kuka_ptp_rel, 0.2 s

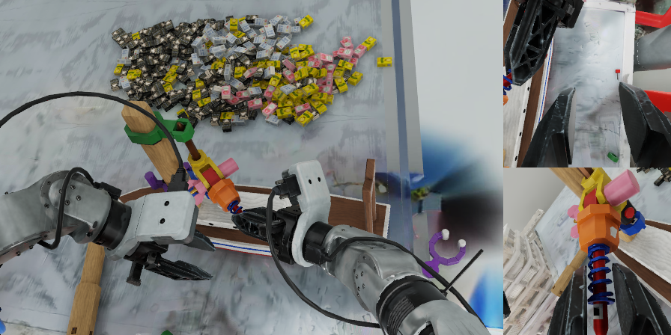R joints -33 -38 53 21 81 5 36, 298 -22 153, 40 89 -21, 58 -43 -69, 17. L joints -48 48 -44 -34 -28 63 -45, 219 3 192, 2 -63 -78, -100 -1 -1, 29. Camera 0 -198 717, 53 25 -81, 14 -97 -21

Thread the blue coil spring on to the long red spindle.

R: PTP_REL {A1 0.00, A2 -0.04, A3 0.04, A4 0.03, A5 0.02, A6 0.05, A7 0.08}
R: GRIP(35.3)
L: GRIP(29.9)
